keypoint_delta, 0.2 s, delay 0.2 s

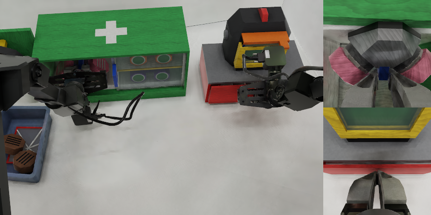R 256 754 548, -3 77 64, 100 0 5, 0. L -219 734 618, -9 44 89, -100 0 -10, 12. Camera 826, 0 83 55, 100 0 0

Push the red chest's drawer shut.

R501497513500498502500498502 L500500516510495504487496502
